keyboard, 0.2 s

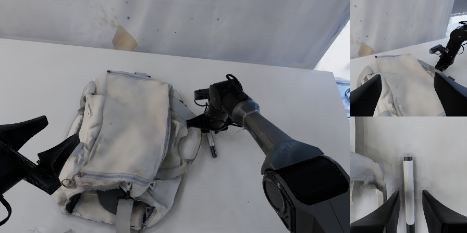R 113 611 340, -1 99 11, 99 0 14, 30. L -208 334 180, 48 30 83, 87 0 -50, 70. Camera 640, 0 84 54, 100 0 0

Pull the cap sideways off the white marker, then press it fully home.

R> f6 x1 L> f2 s2 x1
